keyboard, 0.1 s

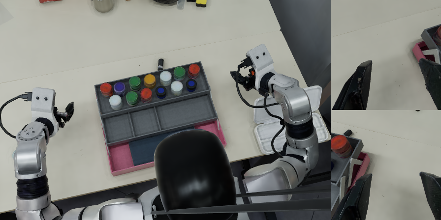R 209 809 459, -44 58 68, 84 0 54, 55. L -276 809 352, 11 58 80, 99 -1 -13, 55. Camera 950, 0 92 38, 100 0 0

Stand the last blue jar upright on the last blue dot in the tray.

-
